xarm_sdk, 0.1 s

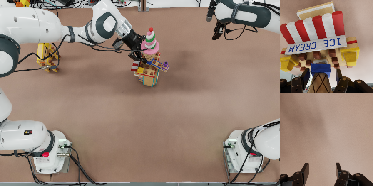R 580 -396 204, 0 0 -100, 96 -30 0, 57. L 425 -7 215, -32 -61 -73, 87 -48 2, 57. Camera -89 23 1038, 35 1 -94, 0 -100 -1
right.set_servo_cartesian([579.7, -395.7, 203.7, 179.8, -0.3, 72.8])
right.set_gripper_position(544)
left.set_servo_cartesian([425.0, -7.4, 214.8, 178.4, 43.3, 59.9])
left.set_gripper_position(542)

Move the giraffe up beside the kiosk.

right.set_servo_cartesian([579.7, -395.6, 203.7, 179.9, -0.3, 72.7])
right.set_gripper_position(538)
left.set_servo_cartesian([423.2, -6.6, 216.7, 178.4, 43.8, 60.2])
left.set_gripper_position(539)
